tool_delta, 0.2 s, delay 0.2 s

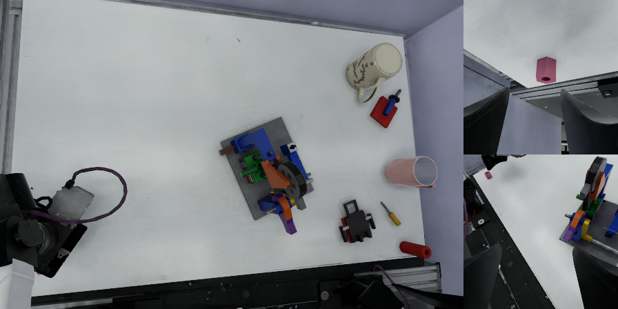R 358 381 -196, -85 22 49, 52 15 84, 76. L -244 638 -132, -14 98 -13, 87 5 -50, 55. Camera 700, 23 97 12, 97 -23 0

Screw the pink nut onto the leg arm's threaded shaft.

R500500500500500500501 L486511500494495502501
